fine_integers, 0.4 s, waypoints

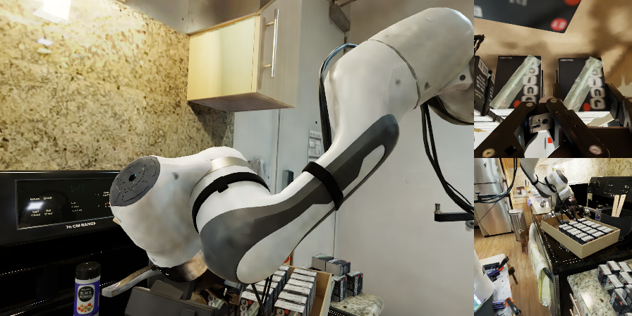R 604 53 55, 6 -71 -70, 100 8 0, 48. Camera 330 532 325, 46 -89 0, -89 -46 5
60413,5257,5501,16729,18124,-6958,4850

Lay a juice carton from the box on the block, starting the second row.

60968,7538,11940,17327,18260,-6171,3652
